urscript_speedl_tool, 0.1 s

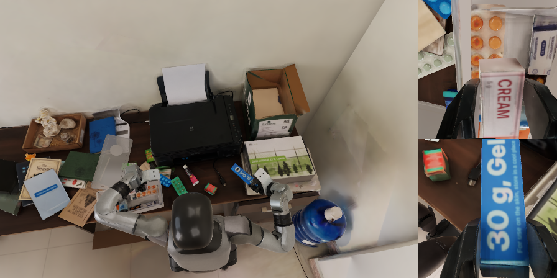R 187 982 381, -51 71 49, 70 1 72, 31. L -301 1028 382, 1 100 0, 25 0 -97, 31. Camera 1131, 0 85 52, 100 0 0

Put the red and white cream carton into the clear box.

speedl(in_tool([0.000, 0.000, 0.000, 0.00, 0.00, 0.00]), a=5) # right
rq_move(255) # right
speedl(in_tool([-0.005, -0.002, 0.006, 0.00, 0.00, 0.00]), a=5) # left
rq_move(180) # left
